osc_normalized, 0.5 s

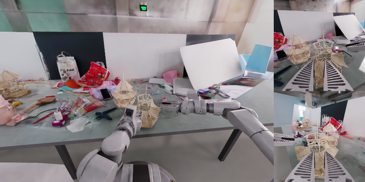R 352 -149 172, 48 84 -26, 87 -50 0, 31. L 281 23 170, 94 -23 -26, -26 -96 -10, 31. Base. Camera -245 26 583, 89 0 -46, 0 -100 0

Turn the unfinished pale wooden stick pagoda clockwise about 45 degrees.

[0.124, 0.250, -0.179, 0.005, 0.014, 0.024, 0.46, 0.250, -0.047, -0.151, 0.012, -0.008, 0.004, 0.47, 0.000, 0.000, 0.000]
